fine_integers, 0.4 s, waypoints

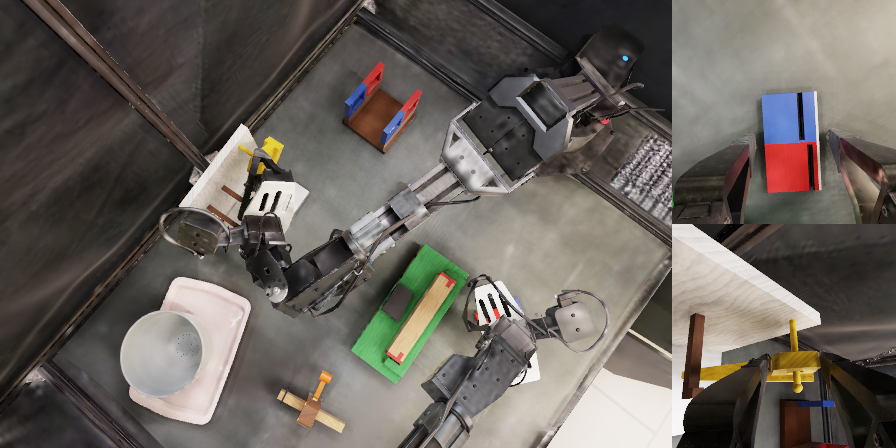R 311 -42 162, 77 -49 -42, 5 -60 80, 36. L -139 -125 17, -20 -38 -90, -85 52 -3, 57. Camera 97 35 766, 12 -14 -98, -77 -64 0
31123,-4239,16223,20699,5288,9374,3648,-13857,-12546,1656,13416,-24034,3378,5699

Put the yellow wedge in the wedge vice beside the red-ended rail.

30911,-4041,16663,20738,5320,9338,0,-13212,-10679,5279,13448,-24114,3298,5756
